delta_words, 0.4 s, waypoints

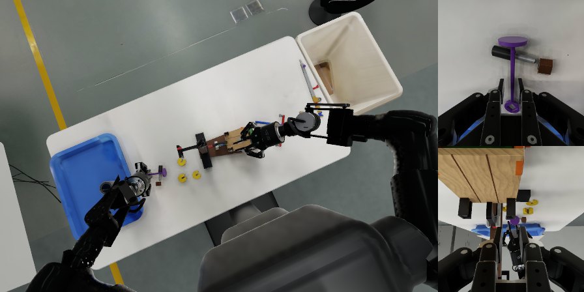R 72 804 97, -76 61 -21, 27 0 -96, 23. L -290 907 -8, -4 97 24, 16 24 -96, 25. Camera 926, 0 99 12, 100 0 0

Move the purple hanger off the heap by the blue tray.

R right 0 tipaway 0 open 1 L right 3 up 1 tipaway 0 close 2
